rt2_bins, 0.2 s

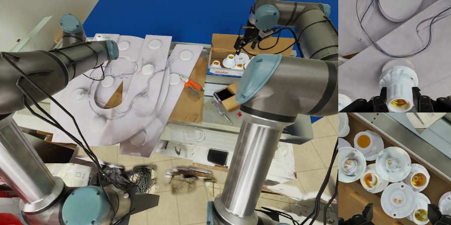R 817 -236 97, 0 0 -100, -54 84 0, 88. L 680 627 117, 27 42 -87, -84 55 0, 45. Camera 78 -7 752, 44 15 -89, 17 -98 -8

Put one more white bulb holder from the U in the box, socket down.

0 128 127 128 128 128 128 1 130 123 128 125 124 130 241
